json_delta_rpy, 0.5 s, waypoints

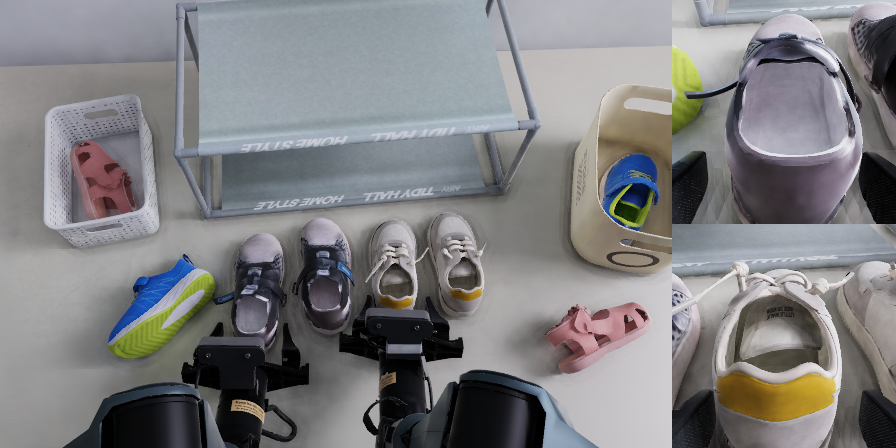R 268 -79 28, 89 -5 -46, -5 -100 2, 77. L 228 127 29, 87 1 -50, -1 -100 -3, 87. Camera 9 8 855, 43 0 -90, 0 -100 0

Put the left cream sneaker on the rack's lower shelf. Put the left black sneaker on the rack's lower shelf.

{"right": {"position": {"x": 2.8, "y": 3.3, "z": -2.5}, "rotation": {"roll": 0.8, "pitch": 0.4, "yaw": 1.2}}, "left": {"position": {"x": 3.7, "y": -3.5, "z": -3.6}, "rotation": {"roll": -0.7, "pitch": 0.3, "yaw": -0.4}, "grip": 0.89}}
